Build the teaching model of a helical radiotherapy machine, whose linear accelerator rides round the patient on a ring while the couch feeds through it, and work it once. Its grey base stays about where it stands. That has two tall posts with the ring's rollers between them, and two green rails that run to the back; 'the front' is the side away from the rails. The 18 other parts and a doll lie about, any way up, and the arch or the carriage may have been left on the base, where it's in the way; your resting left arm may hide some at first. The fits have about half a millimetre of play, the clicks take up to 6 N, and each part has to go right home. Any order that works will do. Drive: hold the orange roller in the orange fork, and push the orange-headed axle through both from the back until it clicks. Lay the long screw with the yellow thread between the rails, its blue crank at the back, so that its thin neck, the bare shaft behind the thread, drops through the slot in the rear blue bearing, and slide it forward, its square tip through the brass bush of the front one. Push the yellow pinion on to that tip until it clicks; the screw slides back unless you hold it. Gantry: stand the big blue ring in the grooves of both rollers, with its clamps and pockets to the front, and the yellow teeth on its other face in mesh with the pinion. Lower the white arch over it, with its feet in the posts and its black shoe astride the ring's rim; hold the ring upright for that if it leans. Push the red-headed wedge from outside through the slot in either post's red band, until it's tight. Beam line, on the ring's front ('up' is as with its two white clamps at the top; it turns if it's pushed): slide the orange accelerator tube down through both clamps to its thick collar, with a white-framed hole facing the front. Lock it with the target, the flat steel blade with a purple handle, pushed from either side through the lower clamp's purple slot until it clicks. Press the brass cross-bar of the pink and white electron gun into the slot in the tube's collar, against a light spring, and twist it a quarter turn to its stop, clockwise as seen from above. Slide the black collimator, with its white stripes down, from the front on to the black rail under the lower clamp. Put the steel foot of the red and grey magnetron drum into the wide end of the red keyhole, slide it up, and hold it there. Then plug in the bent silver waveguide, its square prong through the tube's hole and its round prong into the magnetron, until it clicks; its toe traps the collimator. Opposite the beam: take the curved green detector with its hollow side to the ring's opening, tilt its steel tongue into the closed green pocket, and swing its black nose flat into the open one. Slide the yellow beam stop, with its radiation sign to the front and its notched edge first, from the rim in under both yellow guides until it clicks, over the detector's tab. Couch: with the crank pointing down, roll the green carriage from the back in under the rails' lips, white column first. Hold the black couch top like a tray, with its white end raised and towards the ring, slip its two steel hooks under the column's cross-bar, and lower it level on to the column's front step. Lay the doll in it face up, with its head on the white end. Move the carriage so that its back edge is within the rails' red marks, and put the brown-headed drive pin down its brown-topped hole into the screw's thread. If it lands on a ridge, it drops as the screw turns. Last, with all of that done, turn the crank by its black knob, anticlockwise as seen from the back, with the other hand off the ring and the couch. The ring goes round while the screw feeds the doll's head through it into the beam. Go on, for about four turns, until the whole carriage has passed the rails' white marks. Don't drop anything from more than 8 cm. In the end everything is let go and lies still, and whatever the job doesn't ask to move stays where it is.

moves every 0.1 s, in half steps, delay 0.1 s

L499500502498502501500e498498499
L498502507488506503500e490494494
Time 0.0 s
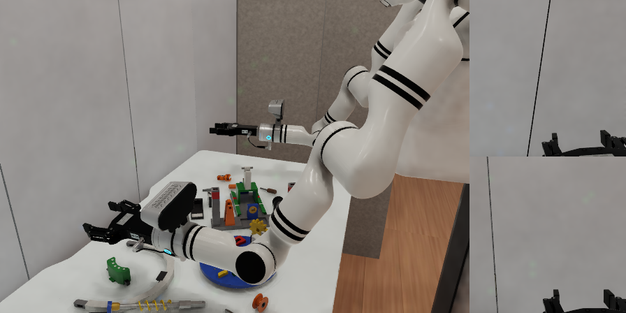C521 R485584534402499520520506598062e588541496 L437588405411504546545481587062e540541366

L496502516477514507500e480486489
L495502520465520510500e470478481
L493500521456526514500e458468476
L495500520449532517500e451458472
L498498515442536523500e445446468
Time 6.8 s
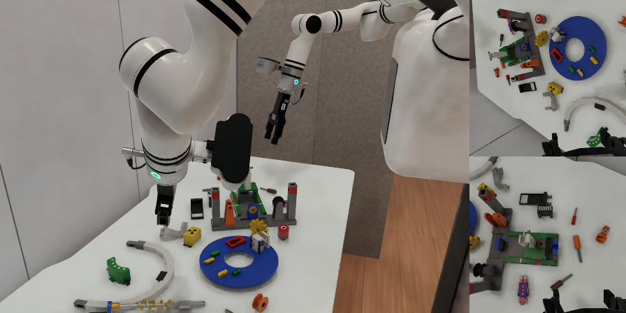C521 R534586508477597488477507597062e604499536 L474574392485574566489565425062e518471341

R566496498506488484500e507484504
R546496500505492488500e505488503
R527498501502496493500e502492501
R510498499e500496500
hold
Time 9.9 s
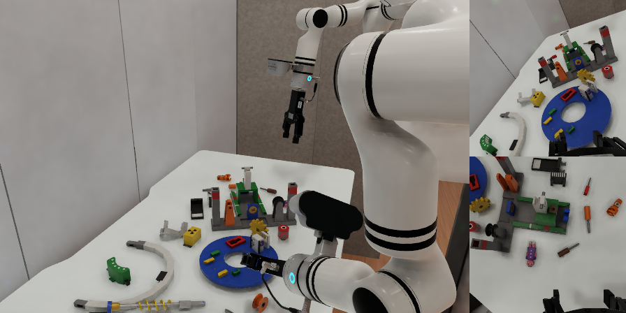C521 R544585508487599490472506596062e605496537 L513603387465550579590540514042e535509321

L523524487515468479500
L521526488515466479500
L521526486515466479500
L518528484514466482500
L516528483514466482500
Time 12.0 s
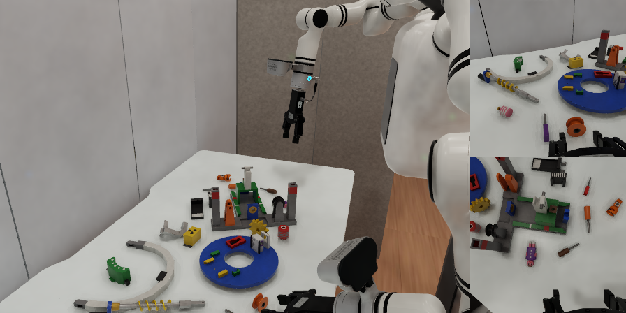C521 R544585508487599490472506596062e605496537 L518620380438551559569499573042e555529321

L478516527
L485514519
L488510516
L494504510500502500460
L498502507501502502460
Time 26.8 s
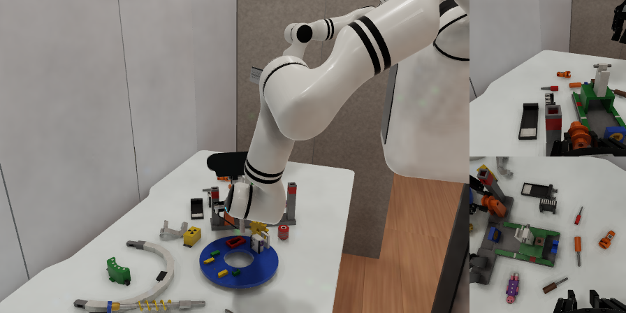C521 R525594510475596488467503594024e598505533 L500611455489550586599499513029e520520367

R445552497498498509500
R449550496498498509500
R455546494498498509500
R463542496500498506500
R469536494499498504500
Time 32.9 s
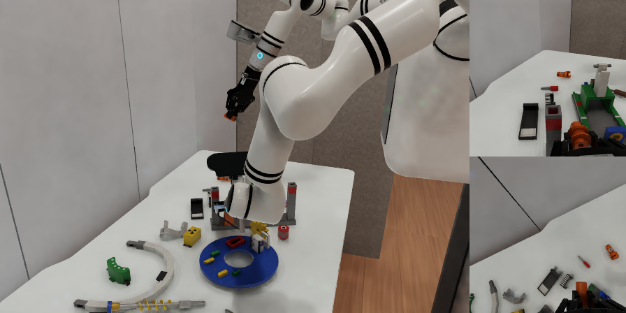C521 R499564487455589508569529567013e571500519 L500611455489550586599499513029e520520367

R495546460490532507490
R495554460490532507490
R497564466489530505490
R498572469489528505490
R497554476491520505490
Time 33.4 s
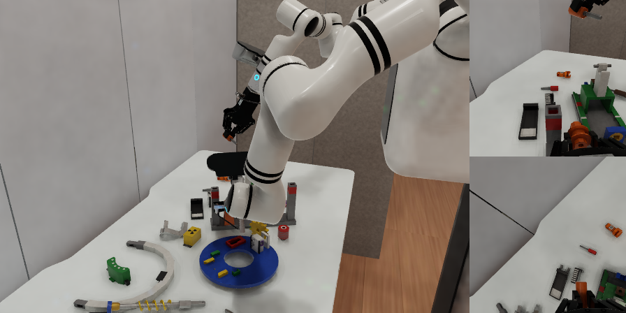C521 R498576480452587514582538543013e568510511 L500611455489550586599499513029e520520367

R500554477493516504490
R495564483493520506490
R500572479490522503490
R498572478491520505490
R500572484493518504490
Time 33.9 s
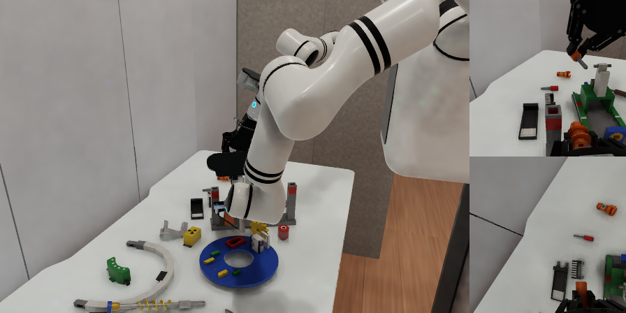C521 R497591477451585517586544524013e569521504 L500611455489550586599499513029e520520367

R502566485493514504490
R501540489494508502490
R502534491496506501490
R496532495e493500491
R500534494498504501490e492494494
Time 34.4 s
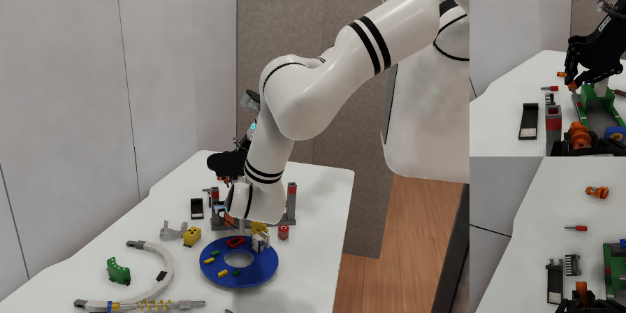C521 R497604475451585519587548514013e571528499 L500611455489550586599499513029e520520367

R495522497
R496516499
R497514497
R499516498
R499516498e489488499
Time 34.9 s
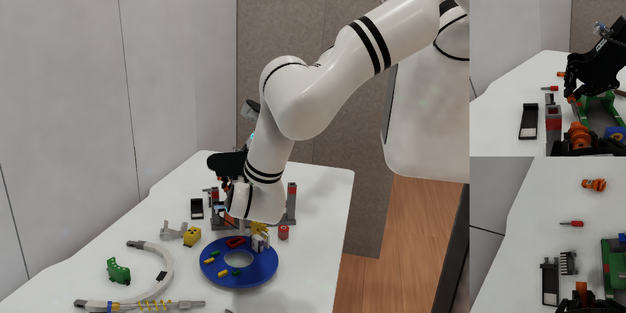C521 R496609474450585519587548512013e571527497 L500611455489550586599499513029e520520367

R499516498e487486497
R492508500
R496506501
R499502498
hold
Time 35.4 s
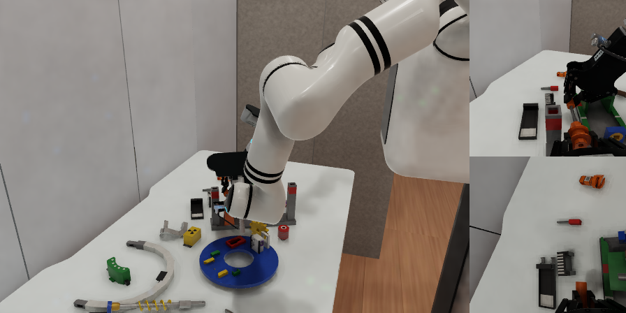C521 R496612474451585519587548512013e569526497 L500611455489550586599499513029e520520367

hold
hold
R498498499501502502490
R498494499502502501490
R499496498
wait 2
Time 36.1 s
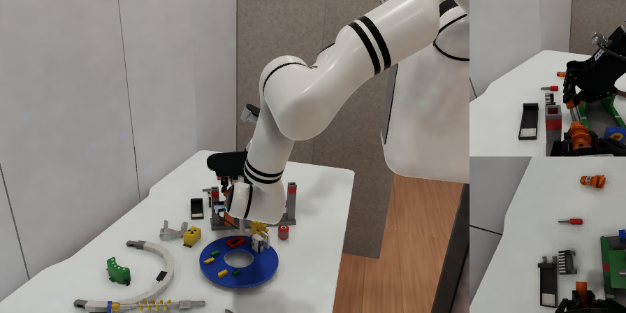C521 R496611474450584520587548512013e569526496 L500611455489550586599499513029e520520367

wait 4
R501498496
R503498489
R503498487
R501500487
R501500489e486484496
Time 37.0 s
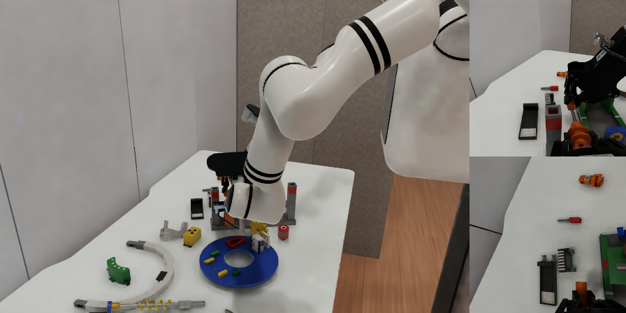C521 R496611472450584521587548512013e568526495 L500611455489550586599499513029e520520367

R502500491e484482496
R500498494
R500500494
R501500496
hold
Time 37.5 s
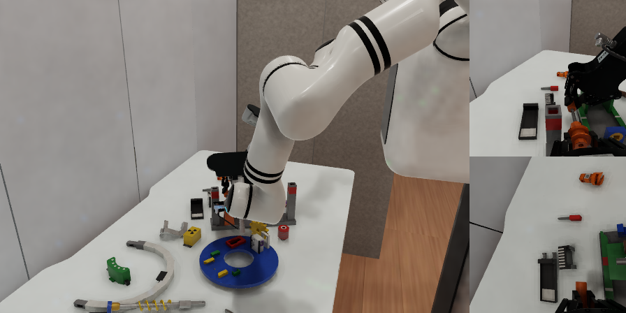C521 R496611471450584521587548512013e567524494 L500611455489550586599499513029e520520367

R502502491
R502502485
R501500483
R503500482
R501500489
R501500489498502501490e490490494
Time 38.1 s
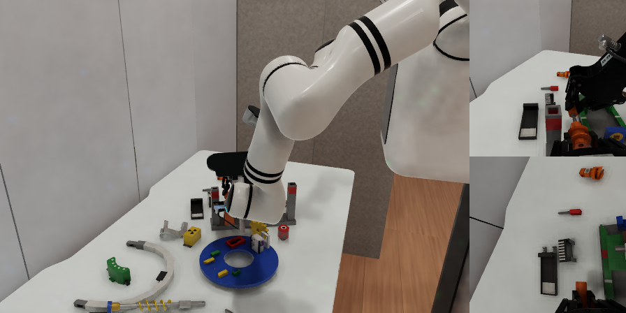C521 R497611468450584521587548512013e566524492 L500611455489550586599499513029e520520367

R503500487e490488494
R501500487
R501500487
R499500490
R500500494
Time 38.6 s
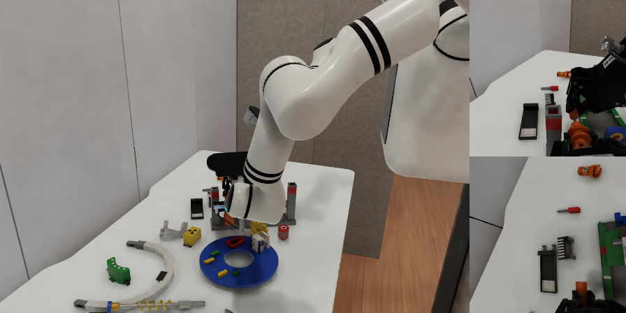C521 R497611467450584521587549511013e565523491 L500611455489550586599499513029e520520367

R500500494
R501500496
R501500496
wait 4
R501500489
R502500485502498499490
R502500485
R501500489
R502500491
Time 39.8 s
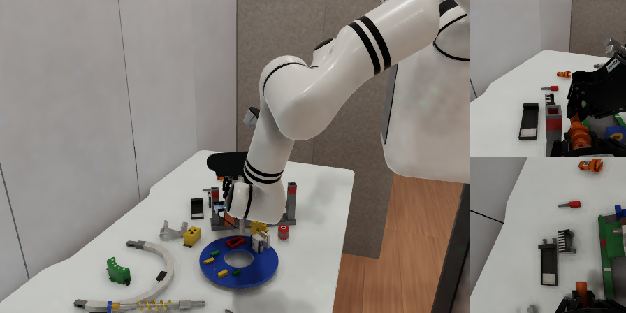C521 R497611464450584520587549512013e564523490 L500611455489550586599499513029e520520367

R502502491e490488493
R501502489499500498490e490486493
R501500489
R501502489
R501502489
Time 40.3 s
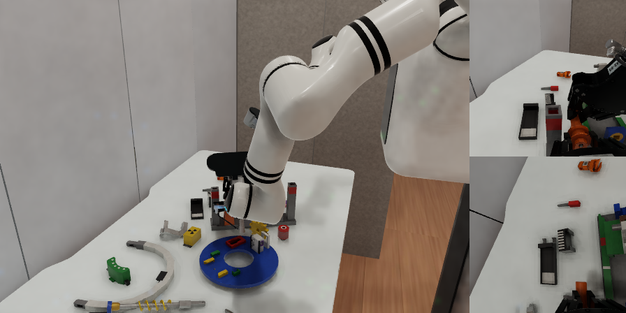C521 R497611464450584522587548512013e563522488 L500611455489550586599499513029e520520367

R501502489
R501502489
R501502489
R501502489
R501502489
R501502489
R501502489
R501502489
R501502489
R501502489
R500500494
R499500496500500500490
R499500496500500500514 L500500500500500500514
R499500496500500500509 L500500500500500500505
R499500496500500500507
R500500506
R500500508
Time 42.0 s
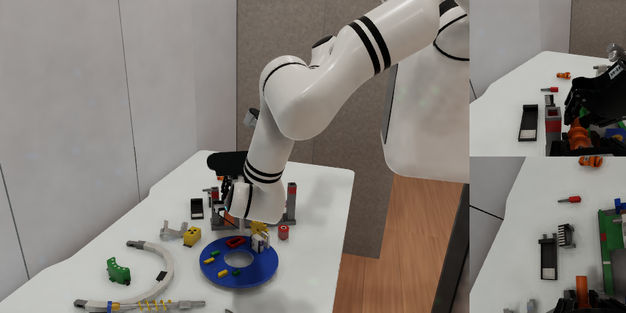C521 R498611462450584520587548512022e563522487 L500611456489550586599499513035e520520367

R499500511
R498500509
R505490505 L501496487
R512480499 L502488479
R522460490 L503476458
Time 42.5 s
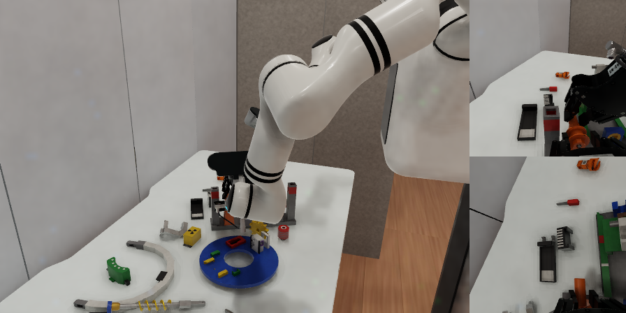C521 R499609462451584521587548512022e562521488 L500610454489550586599499513035e520519365

R530446487 L505468443
R517464493e491478511 L498480457
R504488501e493484506 L491490482
R499498502 L495498497
hold
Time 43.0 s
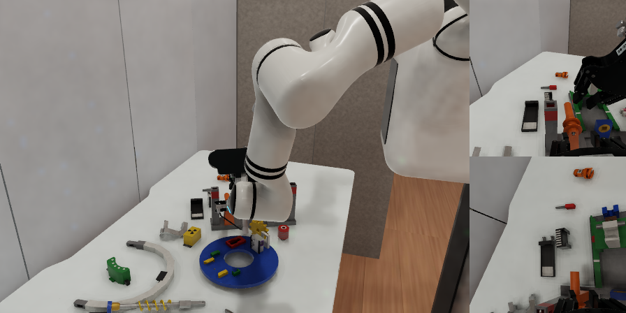C521 R503602461451584522587548511022e561518489 L501606447489550586599499513035e518514359

hold
hold
hold
R510476506501500489505
R522450512503500481505
R520450536505500474500
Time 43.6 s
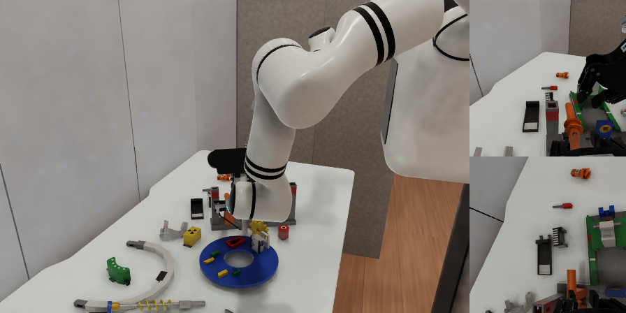C521 R505600461455587521589543512024e560516490 L501606447489550586599499513035e518514359

R523468552505500467500
R520482563507504465500
R519490559505504467500
R511494539502504479500
R509502531501504481500
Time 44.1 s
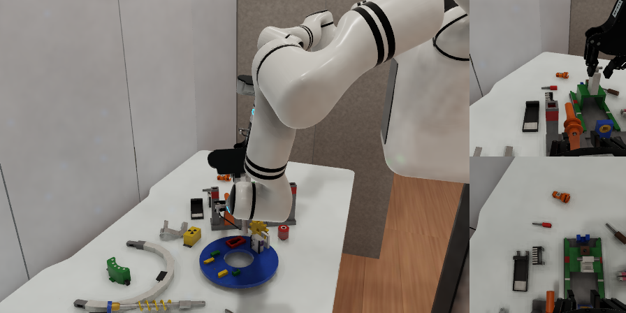C521 R510594473482595525598515514026e557507492 L501606447489550586599499513035e518514359

R510508528501502481500
R508508523502502485500
R508512512501500489500
R504514507500500492500
R504514507500502494500
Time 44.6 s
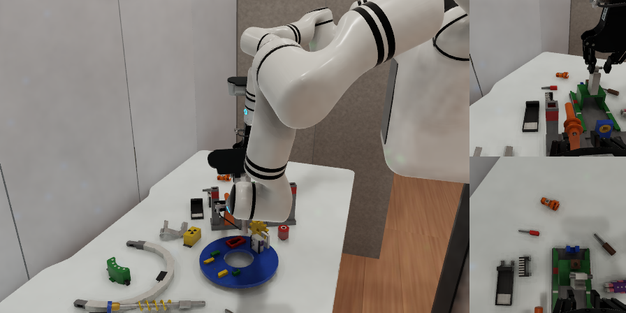C521 R512596478493596526599503514026e556506490 L501606447489550586599499513035e518514359

R501512504
R501514502
R501516502
R504516505
R503510503
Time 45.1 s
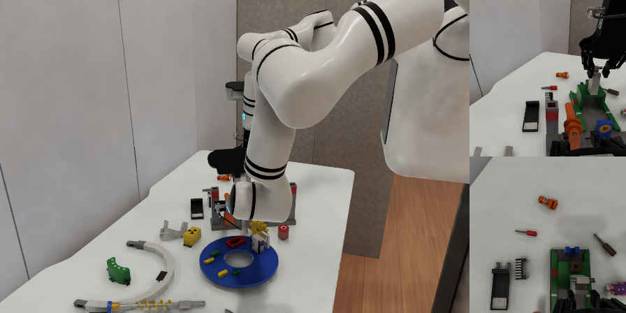C521 R512599479495596526599502513026e556507488 L501606447489550586599499513035e518514359

R501504502
R501502502
hold
hold
R500516506499502498500
R497532511
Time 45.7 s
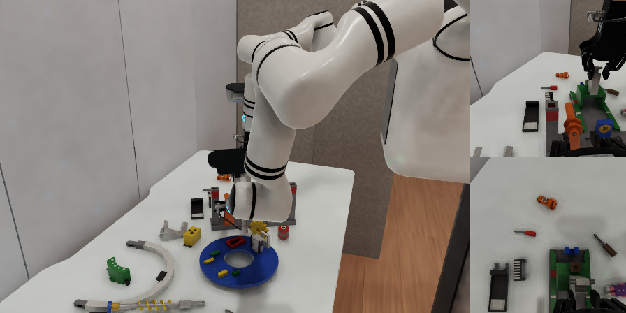C521 R512601479495596526599501513026e556508488 L501606447489550586599499513035e518514359

R499538513
R503536510
R502528508
R502522506
R501512502499502498474
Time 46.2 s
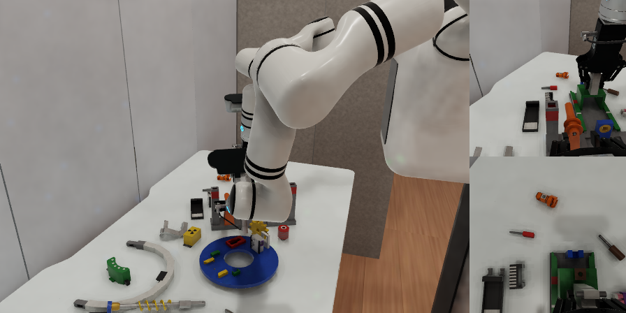C521 R511608481496597526599501512026e557511486 L501606447489550586599499513035e518514359

R502504501499502498474
R499500498500500500485
R501500498500500500485
R501500498500500500485
R500500506
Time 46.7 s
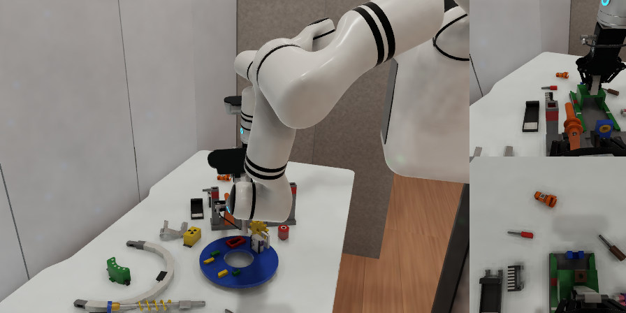C521 R512609482497597526599500512016e557512486 L501606447489550586599499513035e518514359

R499500513
R497500519
R497500519
R497500519
R499500519
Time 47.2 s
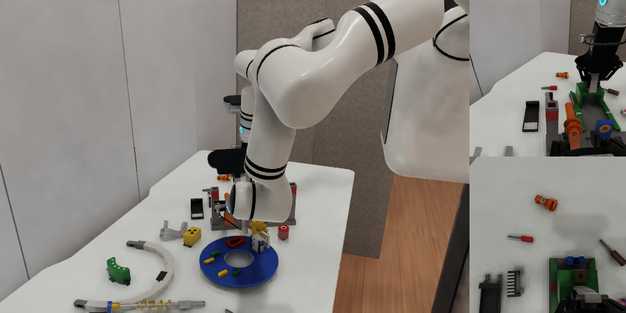C521 R511609484497597526599500512016e557511487 L501606447489550586599499513035e518514359

R499500519
R499500517
R497500513
R500500506
R499500504
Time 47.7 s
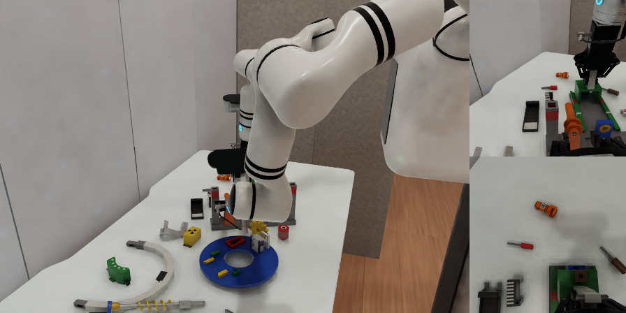C521 R511609488497597526599500512016e558511490 L501606447489550586599499513035e518514359

hold
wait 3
R499500519
R496500537
R495500547
R495500547
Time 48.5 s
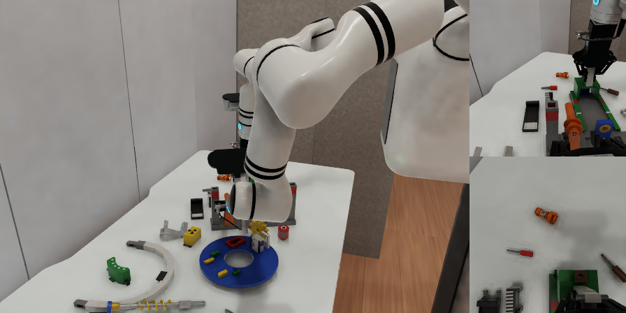C521 R510609492497597526599500513016e558511491 L501606447489550586599499513035e518514359

R495498547
R495496547
R497478534
R498460523
R512456534
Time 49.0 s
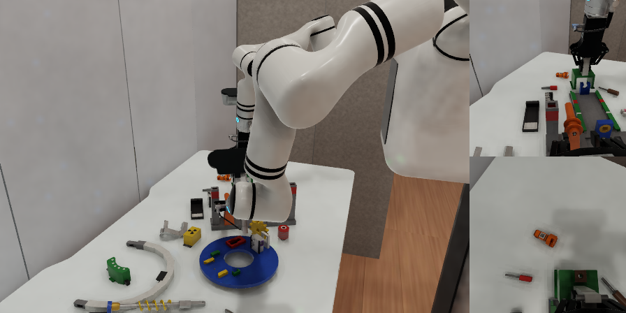C521 R509606502497597526599500512016e560509497 L501606447489550586599499513035e518514359

R523462554
R524478547
R537488535
R555494526498504501490
R572496536
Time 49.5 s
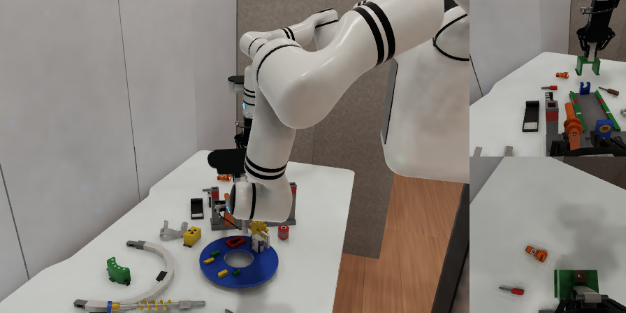C521 R515600510496597525599501512016e565506509 L501606447489550586599499513035e518514359

R573500538502504499490
R573504531
R573504529502502499490
R570508526
R561512524502504499490
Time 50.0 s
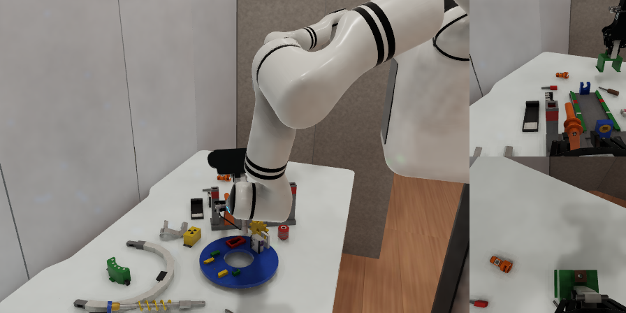C521 R532600517496597526600501509016e577506522 L501606447489550586599499513035e518514359

R551512519
R530506510
R521512507
R516516506
R518518505
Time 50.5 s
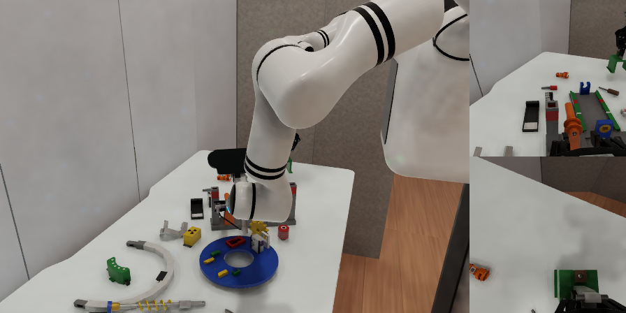C521 R542604520497596526600501508016e585507527 L501606447489550586599499513035e518514359

R514514504500502500490
R509510502
R506512500
R502514499
R504516499
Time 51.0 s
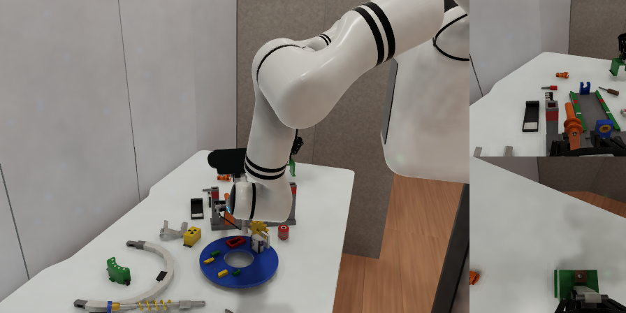C521 R544607521497596526600501507016e586509527 L501606447489550586599499513035e518514359

R502514499
R501510498
hold
hold
hold
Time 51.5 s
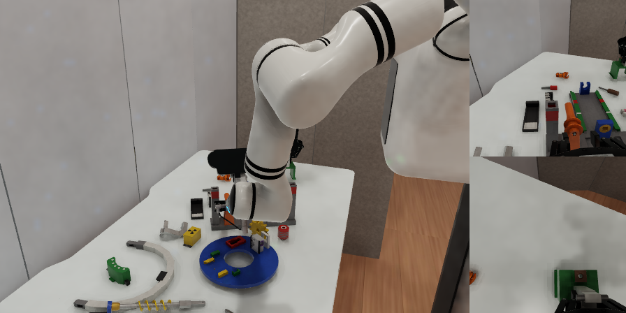C521 R544608521497596526600501507016e587510527 L501606447489550586599499513035e518514359

hold
R502506501
R501512502
R500514500
R499514498
R501514498
R502508499
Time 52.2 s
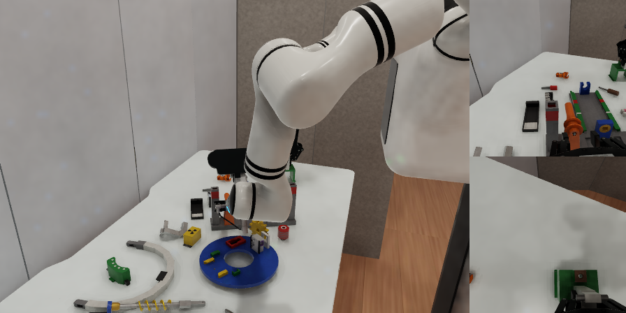C521 R544611521497596527600501507016e587511526 L501606447489550586599499513035e518514359

hold
R501502498
R501502496
R501502496
R501502498
R501502498
R501502496
R501502496
R499502498
hold
R501502496
R501502496
R501502496
R501502496
R499502498
R499502498500500500514
R501502498500500500509
R501502496498500501507
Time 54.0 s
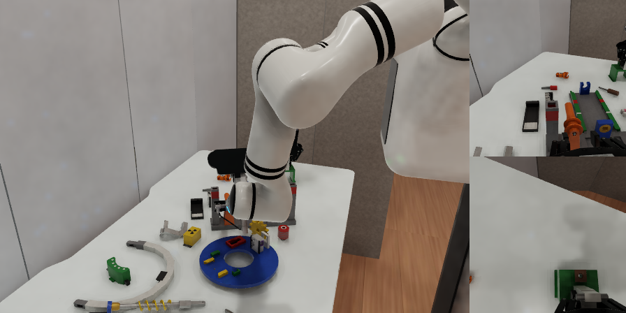C521 R544612522497596527600501507020e587512526 L501606447489550586599499513035e518514359

hold
hold
hold
R499484496
R500470494
R499454490
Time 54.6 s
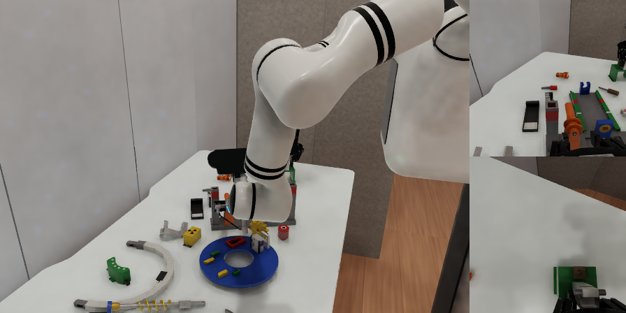C521 R545609520497597526600501507025e587511527 L501606447489550586599499513035e518514359

R501442487
R500462492
R501486502
hold
hold
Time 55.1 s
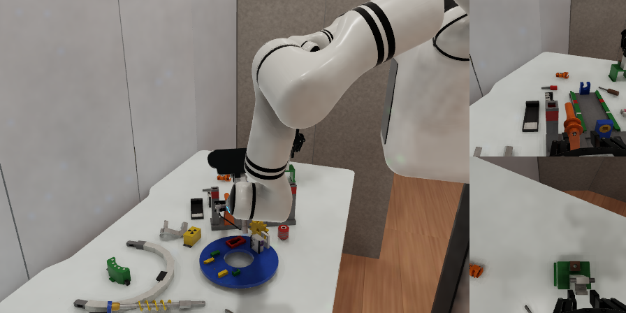C521 R544602518497597526600501507025e586507528 L501606447489550586599499513034e517513358

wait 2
L512478490500500500490
L523454479500500500490
L538444458497494497493
L548446441495490495500
L543466440488480487500
L526484445482468482500
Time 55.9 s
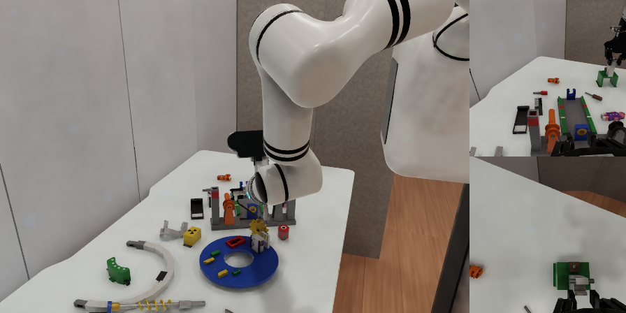C521 R545602518497596526600501507025e586507528 L510595440487552584599499516025e517505347

L524496452484464480500
L524502452484464480500
L515502458485464483500
L513500465487464485500
L512504468488464487500
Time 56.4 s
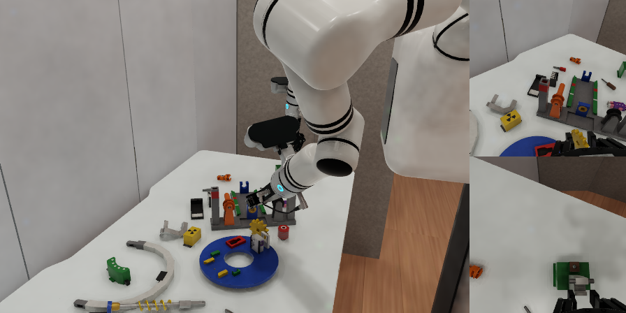C521 R545602518497596526600501507025e586507528 L515595427470568567586490549025e517501342

L514508467488466487500
L512510468490466488500
L510512468491464490500
L507514467491464490500
L509518466491464490500
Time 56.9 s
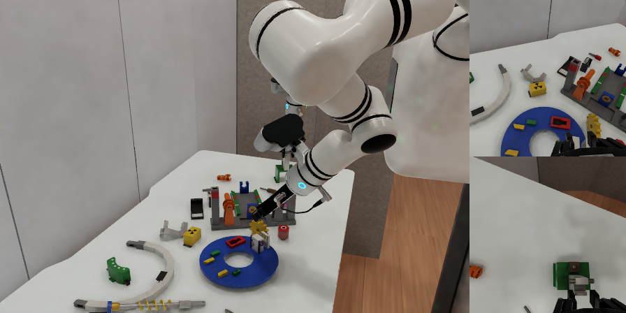C521 R545602518497596526600501507025e586507528 L516597418458576550567489573025e517506347

L504518463492462492500
L505518465492462492500
L500520465492462494500
L498522465493462496500
L494524462493462498500e566586467
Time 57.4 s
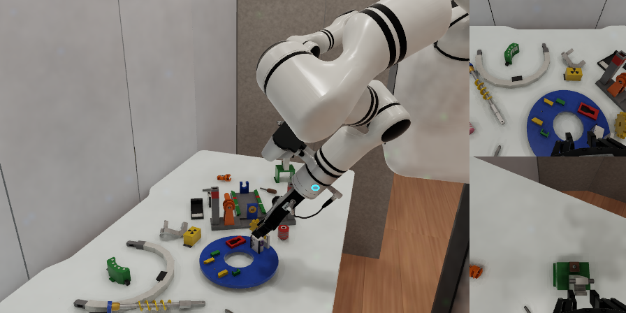C521 R545602518497596526600501507025e586507528 L513601409447580527536493593025e522519352

L497530453493458496500
L491530455493458498500
L487528460496460501500
L478526460495462504500
L470524461495462504500e548542507
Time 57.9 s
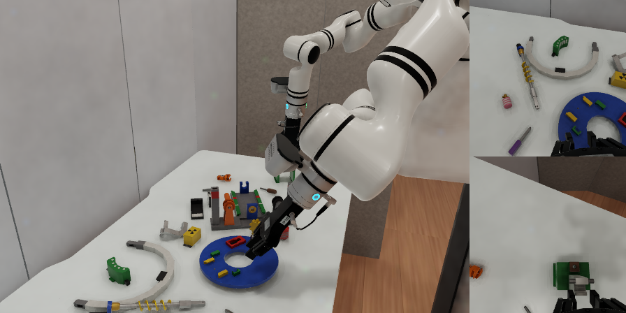C521 R545602518497596526600501507025e586507528 L509606398441581505504497600025e533532349

L460524461497468503500e545534496
L455530459497472503500
L460522468497482503500
L454516478499492502500e518506484
L447514482e520504474
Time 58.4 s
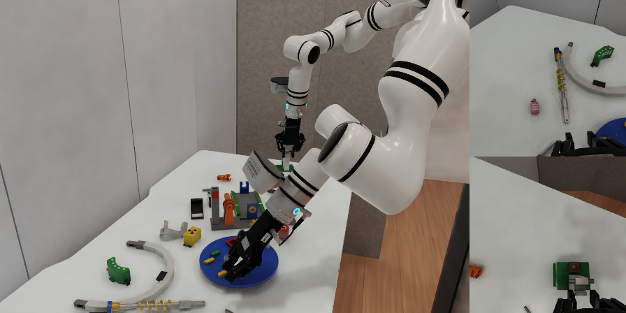C521 R545602518497596526600501507025e586507528 L496611390439578489482500598025e539537348

L451516474
L470512483
L472508489
L472506495e523512493
L469504494e531518493
